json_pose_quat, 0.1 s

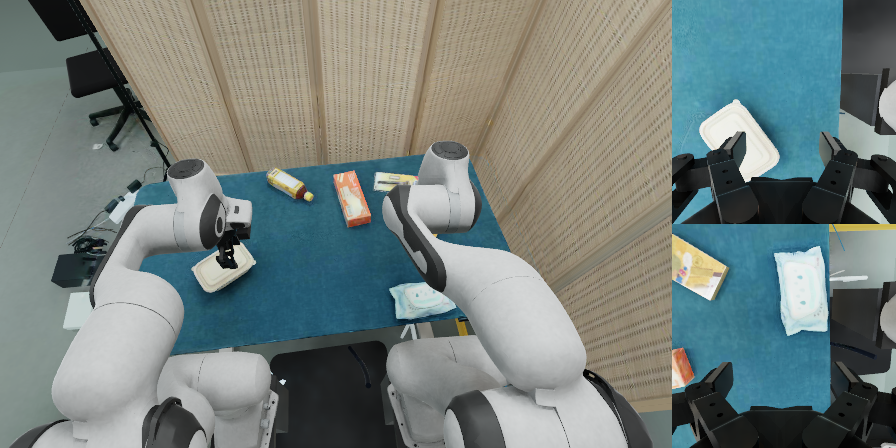R 327 -251 310, -3 3 -100, -100 2 3, 85. L 324 239 302, -4 -2 -100, -100 -1 4, 64. Camera -134 -22 1136, 54 -2 -84, -6 -100 -2
{"right": {"position": [0.327, -0.251, 0.310], "rotation": [0.002, 0.701, -0.713, -0.020], "gripper": 0.085}, "left": {"position": [0.324, 0.239, 0.302], "rotation": [0.022, 0.710, -0.703, -0.006], "gripper": 0.064}}

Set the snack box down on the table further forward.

{"right": {"position": [0.352, -0.278, 0.284], "rotation": [-0.022, 0.678, -0.734, -0.033]}, "left": {"position": [0.355, 0.172, 0.282], "rotation": [0.037, 0.685, -0.728, 0.015], "gripper": 0.023}}
